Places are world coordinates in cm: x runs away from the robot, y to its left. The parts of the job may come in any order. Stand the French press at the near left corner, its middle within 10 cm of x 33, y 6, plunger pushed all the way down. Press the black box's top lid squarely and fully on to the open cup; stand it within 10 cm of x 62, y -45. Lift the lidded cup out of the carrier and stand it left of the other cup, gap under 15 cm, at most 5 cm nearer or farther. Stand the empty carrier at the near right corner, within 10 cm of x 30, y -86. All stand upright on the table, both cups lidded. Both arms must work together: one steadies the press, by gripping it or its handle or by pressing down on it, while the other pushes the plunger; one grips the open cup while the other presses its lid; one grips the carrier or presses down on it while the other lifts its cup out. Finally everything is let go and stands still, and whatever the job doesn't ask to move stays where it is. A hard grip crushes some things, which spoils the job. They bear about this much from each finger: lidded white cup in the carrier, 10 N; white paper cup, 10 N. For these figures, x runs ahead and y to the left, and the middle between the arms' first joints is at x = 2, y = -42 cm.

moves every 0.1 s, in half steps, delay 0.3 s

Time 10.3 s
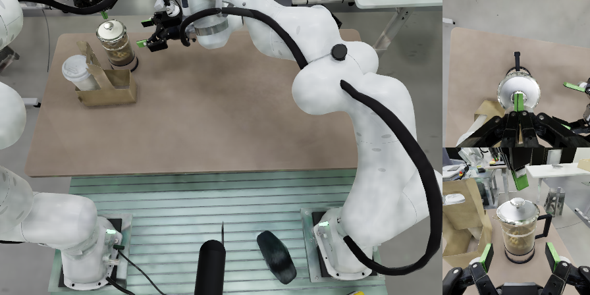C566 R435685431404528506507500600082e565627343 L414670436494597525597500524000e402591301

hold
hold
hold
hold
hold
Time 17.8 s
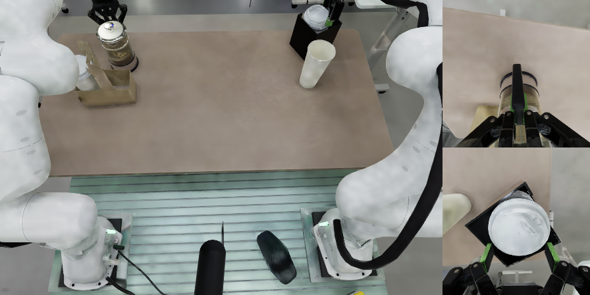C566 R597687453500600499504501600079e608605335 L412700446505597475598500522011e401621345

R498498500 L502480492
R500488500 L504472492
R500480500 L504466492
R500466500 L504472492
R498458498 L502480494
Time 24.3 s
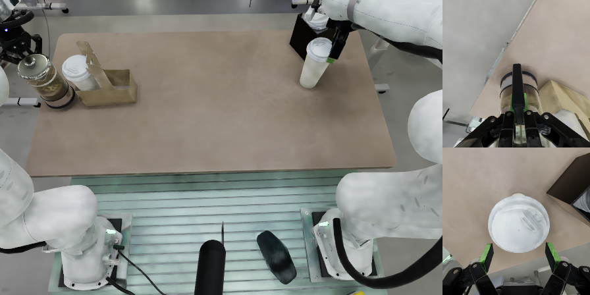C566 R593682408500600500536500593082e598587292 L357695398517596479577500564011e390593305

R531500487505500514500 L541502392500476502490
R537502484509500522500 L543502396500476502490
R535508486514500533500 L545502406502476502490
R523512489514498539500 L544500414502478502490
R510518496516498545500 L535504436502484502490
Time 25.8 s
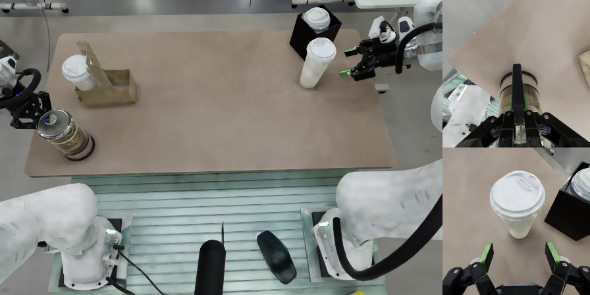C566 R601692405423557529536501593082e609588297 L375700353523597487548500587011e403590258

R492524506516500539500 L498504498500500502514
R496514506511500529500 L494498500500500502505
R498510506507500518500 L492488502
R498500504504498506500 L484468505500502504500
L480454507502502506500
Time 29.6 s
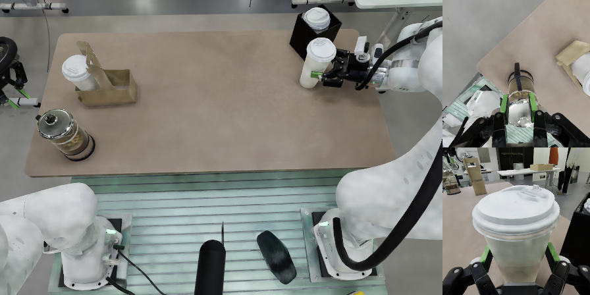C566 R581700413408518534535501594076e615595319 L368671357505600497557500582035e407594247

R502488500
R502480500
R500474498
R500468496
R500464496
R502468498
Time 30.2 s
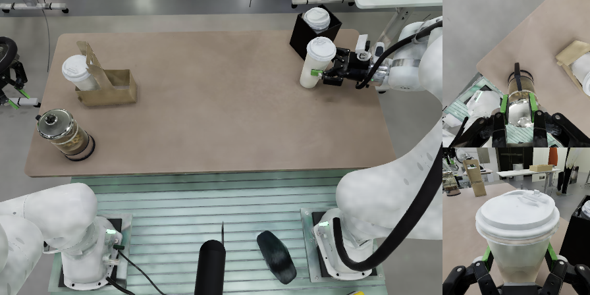C566 R581697413408518535535501594076e614594317 L368671357505600497557500582035e407594247

R502472498
R500482496
R500490496
R500496496
hold
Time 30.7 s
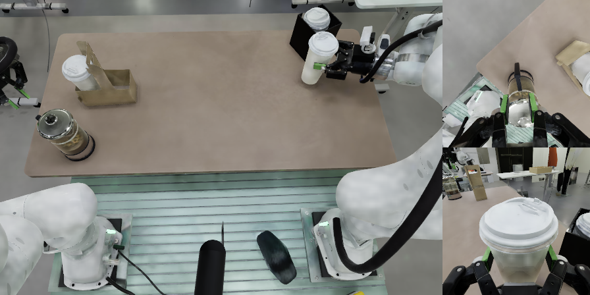C566 R581689413408518535535501594076e613592312 L368671357505600497557500582035e407594247

hold
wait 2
R494498500 L512496505502504502466
R484500501 L525494511502508502466
R458500508 L559488525502518504468
R437502515 L582482538502526504479
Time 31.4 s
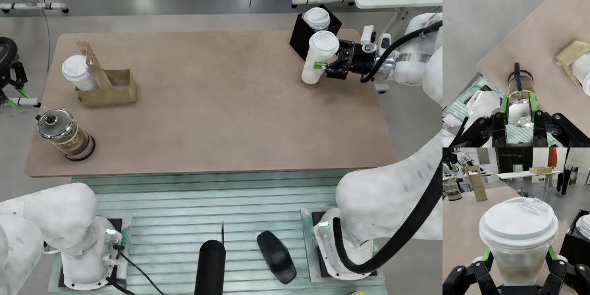C566 R581689413408517534535501594076e611592312 L370671358504600497559500581027e407594247

R415502520500504498500 L608474549504532504489
R407502522 L614474552504534504500
R399502519 L618476554504536504500
R399502521500504500500 L619476556506536504500
R401504523500506500500 L619478558506534502500
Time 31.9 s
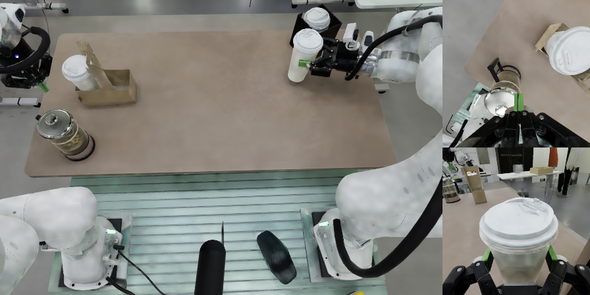C566 R561689416408518535536501593076e607591312 L394666369498600501579501562000e405593249

R399504525502506500500 L617482558506534502500
R397506523502506500500 L617488560506536502500
R399506523 L617492560508536502500
R399504521500506498500 L617496562508536500500
R399502523500506498500 L615498562508536500500
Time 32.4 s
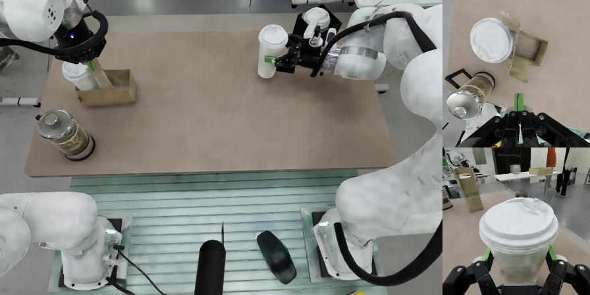C566 R537689420409517538539501592076e601592313 L423661382496600507594501535000e404590259

R403504519500506500500 L615502566508536500500
R411506520500506500500 L615504566508536500500
R435508519500506500500 L617506566508536500500
R445508513500506500500 L615506566508536500500
R470514509 L617506566510536498500
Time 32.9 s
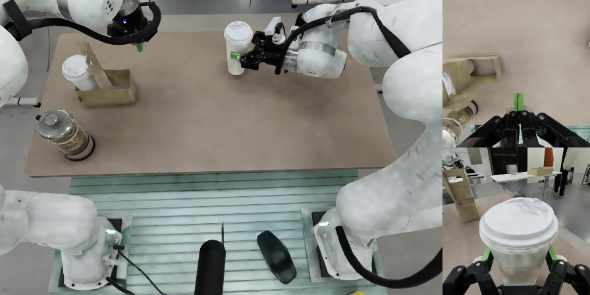C566 R511690424411518542542501591076e595594318 L454661398499599517600501501000e406588276

R484522505 L615508564510536496500
R496524504 L615510564510536496500
R498522504 L615512564508536496500
R498520502 L607510559508532494500
R500518504 L597510555508528494500
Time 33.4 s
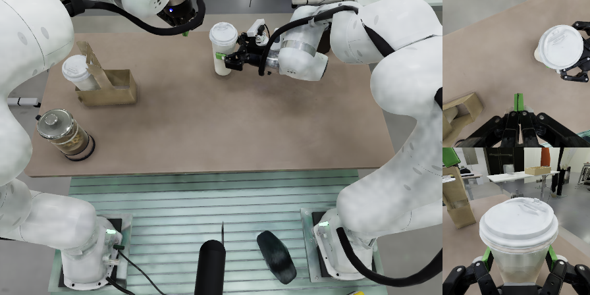C566 R503693426412518544544501590076e592597323 L485664414508596525594501467000e411591298

R500512504 L568506539506522496500
R500508504 L551504528504516498500
R500504502 L521500517502508500500
Re488500495 L510500508
Re488500495
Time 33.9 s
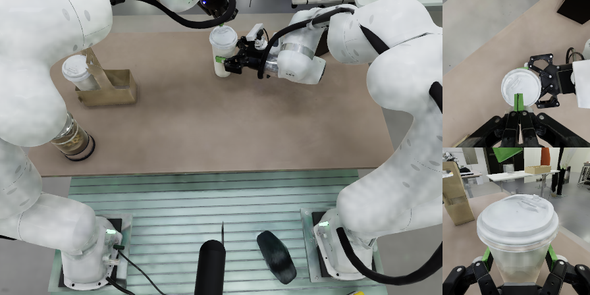C566 R503697426412518544544501590077e592599325 L507666425518594528584500445000e417598314

hold
hold
hold
hold
hold
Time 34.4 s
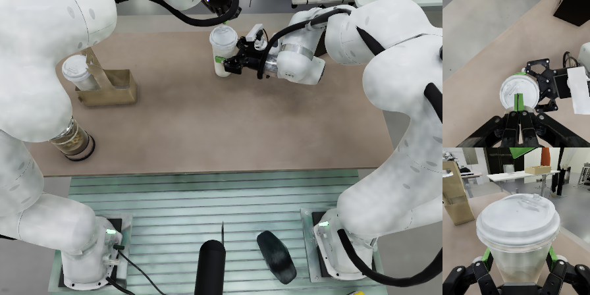C566 R503697426412518544545501590077e591599325 L508666426519594529583500444000e418599316

hold
L500506500
L500512500
R500498500 L500524500
L500532502
R500496500 L500536502
R500494500 L500532502
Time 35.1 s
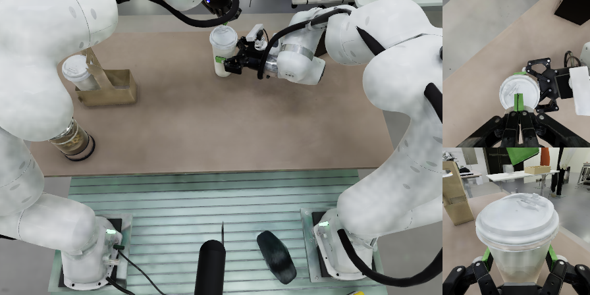C566 R503697426412518544545501589077e591599325 L508669426518594528583500444000e418600317

R500492500 L500524502
R500492500 L500520500
R498494500 L500518500
R500496500 L500518500
R500496500 L500516502
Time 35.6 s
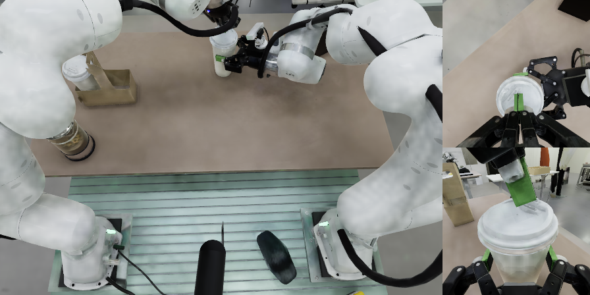C566 R503695426412518544545501589077e591598324 L508677426518594528583500444000e419600318

L500516500
R498496498 L498518500
R498496498e490498494 L498522498
Re490498494 L498522500
L498520500
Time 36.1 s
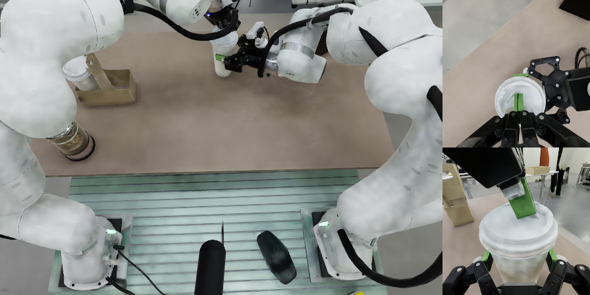C566 R503695426412518544545501589077e590598323 L508679427519594529583500444000e419601318

L498522498
L498526498
L498524498
L496524498
L496524498
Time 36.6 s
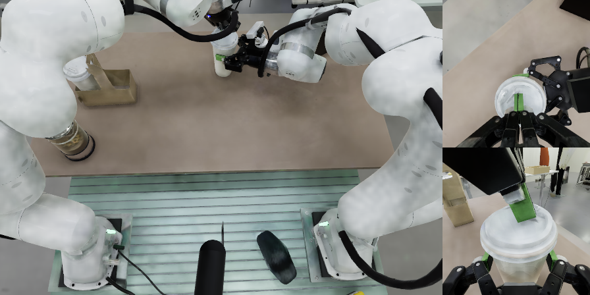C566 R503695426412518544545501589077e589598323 L509679427519594529583500445000e419601318

L496524498
L498524498
L498524498
L498524498
L498524498
L498524498
L498524498
L498524498
L498524498
R498500500 L498524498
L498522498
R498504500 L498508498
R498506500 L498492498
R498508500500500498505 L490470500498502498540
R502510502500502498505 L484448499498504498540
R508512504 L450448494500510496540
R508514504 L428462489500514492540
R518516499 L397480487503518486540
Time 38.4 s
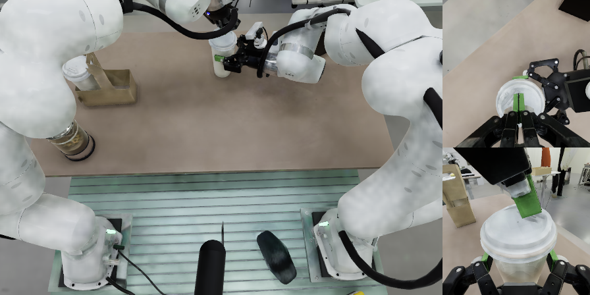C566 R502695426412518543544501590082e590598323 L507674427519594528583500444013e417599315

R530518495 L385484486503522486540
R549514486 L381484478505522484540
R557508477 L385482478505522484533
R560502465498498496500 L381484476507522482523
R554502455496496494500 L379484474507522482514
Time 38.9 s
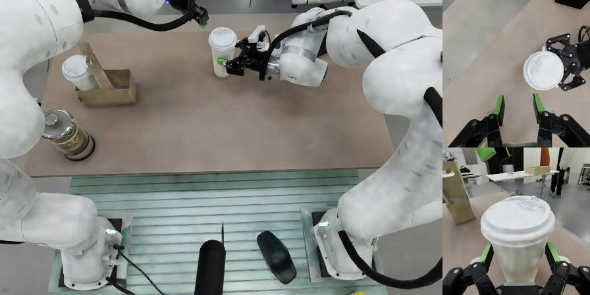C566 R507697424412518544545501589082e591597321 L481666425532591526572494431059e409592302

R531498431491490486500 L375482470509520482500
R512494410487484479500 L375482468511518483500
R469490404485478473460 L378482464513518479500
R438490411485474473460 L376484462513516479500
R403498437487474473460 L376488458513516477500
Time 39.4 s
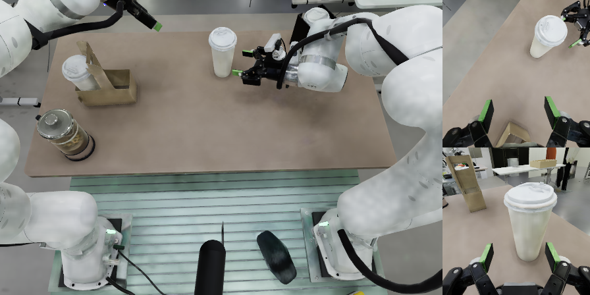C566 R516697407411527535537502593082e594592311 L449661419550583525556491418083e404588286

R392496463491476474464 L380490456515516477500
R380494490495478476473 L382502454515514475500
R376498500495480478482 L382508450515512475500
R375500510497482480491 L389522445515512471500
R373498512499484480500 L393532443515512471500
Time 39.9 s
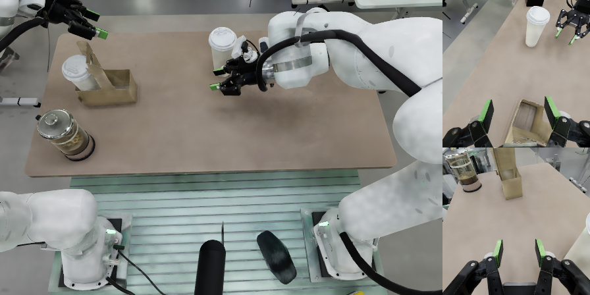C566 R487693389414551508511504599039e588591305 L413659407571566526541492409083e397588279

R371496510501486480500 L405556445518512469500
R371496508503486482500 L412568450518510469500
R382500506503488482500 L432590463518508467500
R387500509505490484500 L447600473516506469500
R409500510505492486500 L472596493513504473500
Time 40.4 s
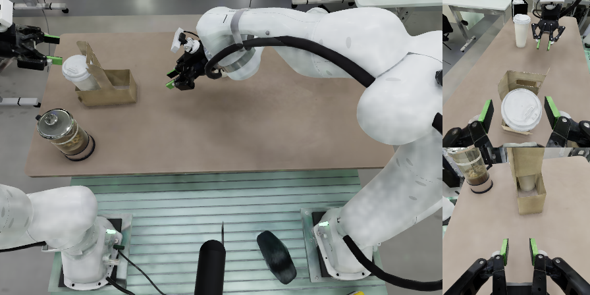C566 R453691388424564494495503600034e575599316 L387672392588540526530495405083e388590291

R428500509504494490500 L486586503513502477500
R463502514502498494500 L496556510511500485500
R481500513 L498538510506500490500
R496504510 L500510508
R500504510 L500502504
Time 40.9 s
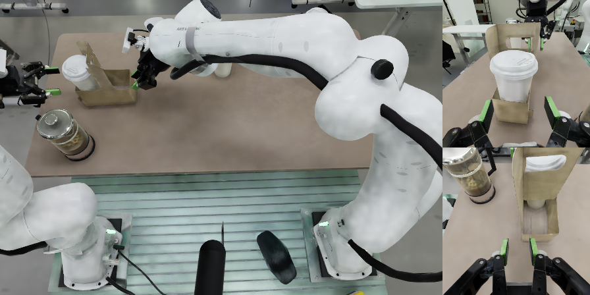C566 R434690387430571491488501599034e565607322 L381694389595519525526498403083e380597311

R500506510
R500504510
R500504508
R500504508
R502504510
R502504510
R502504510
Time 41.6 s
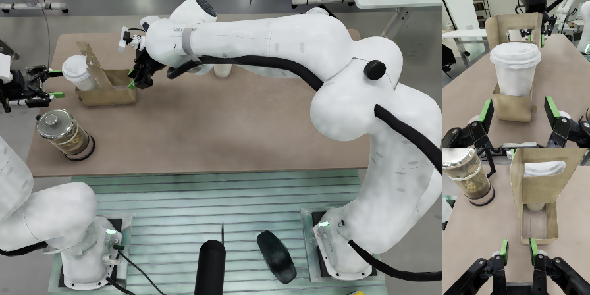C566 R434690387430571490488501599034e564608322 L381695390595517525526499403083e378600316

R500504510
R500504510
R500504506
R500504504
R500502506
R500502506
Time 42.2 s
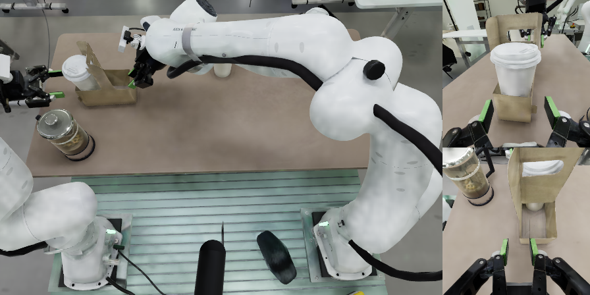C566 R434690388430571491488501599034e564608323 L381695390595517526526499403083e377600316

R500502506
R502504506
R502504506
R500502504
hold
hold
R500502504
R500502504
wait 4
R492508500
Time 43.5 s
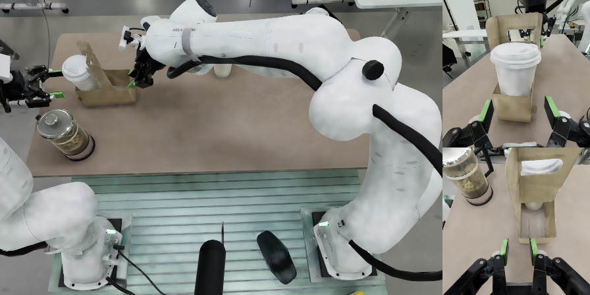C566 R434690388430571491488501599034e563609323 L381695390595517526526499404083e377600316

R486514497
R472526497
R466534496500502500500
R462536498
R466534498
R470524501
R474522501
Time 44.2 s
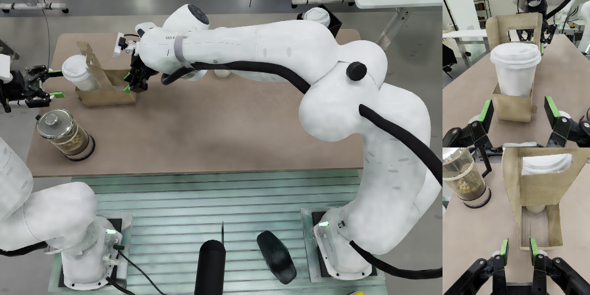C566 R427698387430571492489501599034e559613325 L381695390595517526526499404083e377600316

R484516499
R490510500
R498500502500500500465
R498498502500500500465
R500500500500500498467
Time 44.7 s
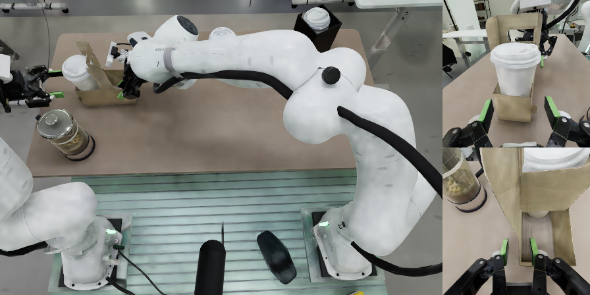C566 R421703387430571492489501599033e554619326 L381695390595517526526499404083e377600316

R500500500500500498476
R500500500500500500485
R502500500500500500494
hold
hold
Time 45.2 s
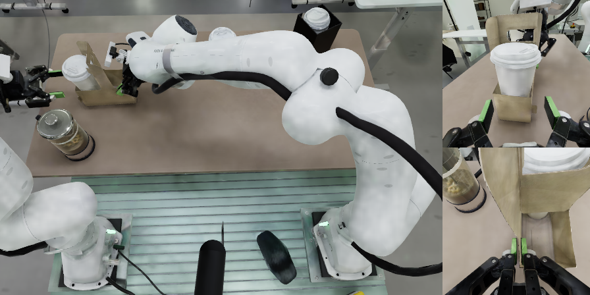C566 R421703387430571492489500599002e554619326 L381695390595517526526499404083e378600316

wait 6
L504500502
L508500504
L517502511
L525502515
L533502516
L533500514500502500500
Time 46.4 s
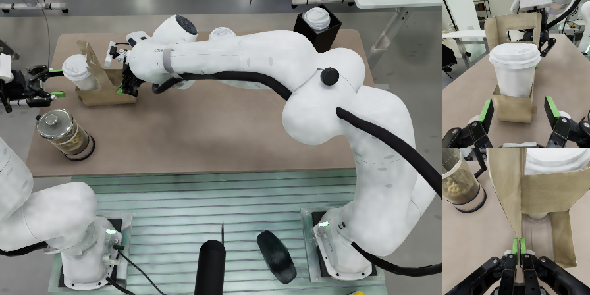C566 R421703387430571492490500599002e554619326 L383695391595517526526500403083e378600316

L535500512
L535500512
L538500510
L538500510
L534500510
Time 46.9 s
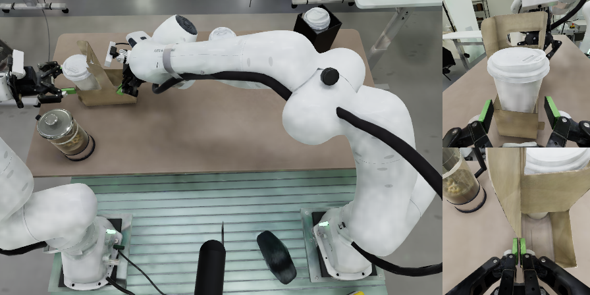C566 R421703387431571492490500599002e554619326 L393695395595517525525500403083e381599315

L530502509
L518500505
L508500502
L502500500500500500495
L502500502500500500495
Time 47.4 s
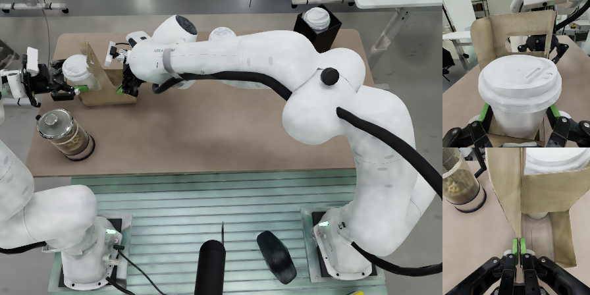C566 R421703387431572492490500599002e554619326 L400696397595517525525500403083e383597314

L502498502
L502496500
L500488500
L500484500
L500476498504500498500
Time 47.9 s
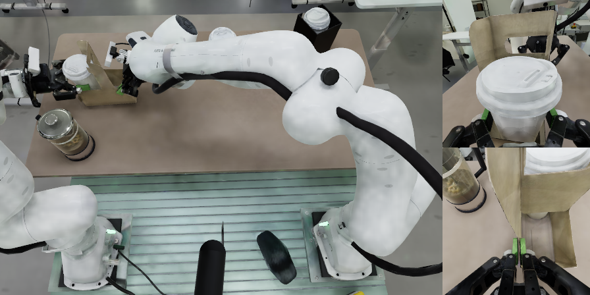C566 R421703387431572492490500599002e554619326 L400695397595517525525500403077e384597314

L500472496506500496500
L498462496506500496500
L494454498504500496500
L494444498
L494440498
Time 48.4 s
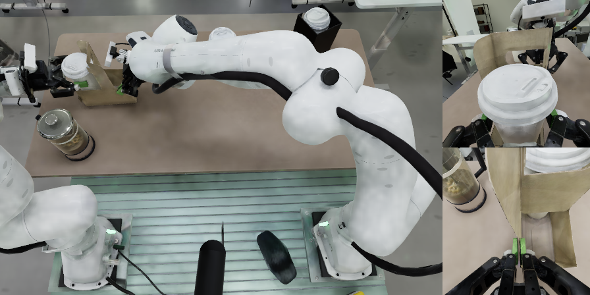C566 R421703387431572492490500599002e554619326 L400689397595515526526503403077e384595310

L492432498
L488428497
L486432495
L488438495
L492458498
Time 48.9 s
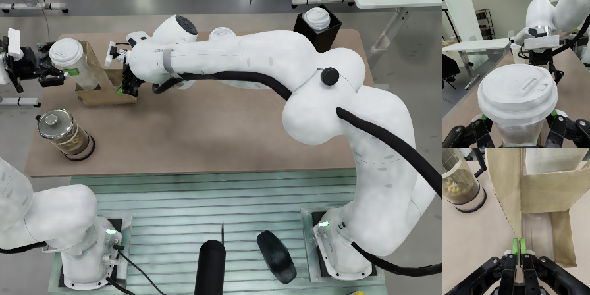C566 R421703387431572492490500599002e554619326 L398670397596513526526504404077e386592301

L494474498
L496494498
hold
hold
hold
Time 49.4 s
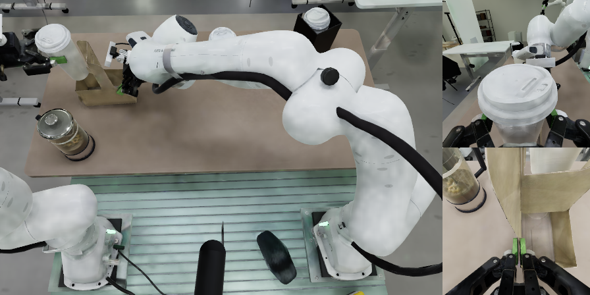C566 R421703387431572492490500599002e554618326 L396662396596513526526504404077e387590295

R502496500 L500494498
R504490500 L500490500
R514478501 L500486500
R524468501 L500484498
R548464500 L500488498
R568470499 L500494498
R596482495
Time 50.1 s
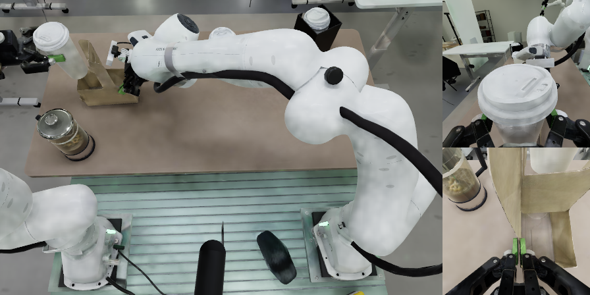C566 R424700387431572492490501599002e557615325 L396660396596513526526504403077e387590295

R609486489500496502497
R623492484 L506494504
R625492484500496502497 L512490509500502500500
R627494480 L533484520500504502500
R627492480502496502497 L549482530500504502500
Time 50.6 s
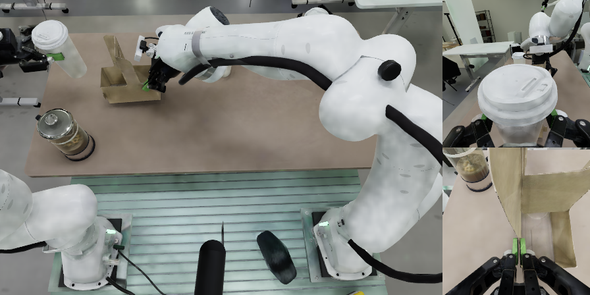C566 R450697386431572491488501599002e570602318 L396659396596513526526504403077e388590294

R627492482 L570494537500506502500
R627492482 L578506536500506500500
R625494480 L585522532500506500500
R625494480500496502497 L585528530500504502500
R625492480 L585534526500504502500
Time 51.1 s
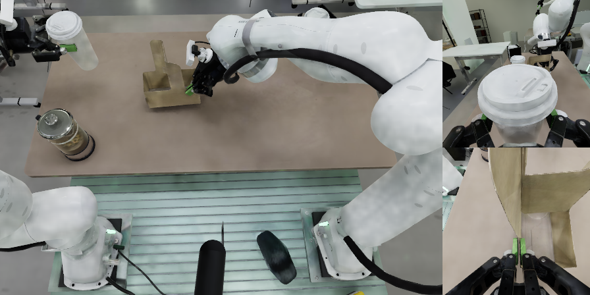C566 R485697381431572490487501599002e586591305 L410657403597515520520504402077e390590295

R627492482 L585534526500504500500
R627494478 L583538524500506500500
R625494476 L583538524
R625494476502500500497e517498433 L583534526500504502500
R627494476e513500437 L585536524500504502500
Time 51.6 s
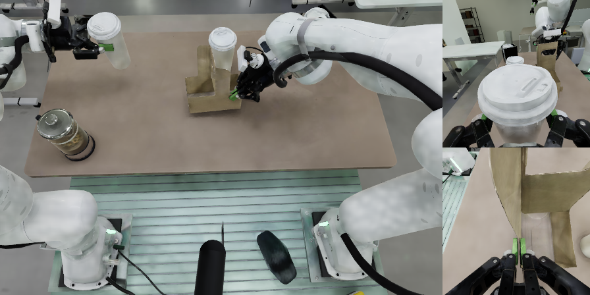C566 R523697375431571489486502599002e598587288 L435667409598516514514503401077e394591303

R627494474502502500497 L585538526500504500500
R625496474 L585538526500504500500
R625496472502502500497 L585538524502504500500
R628494470 L583534524502504502500
R628494468502502500497 L577536522
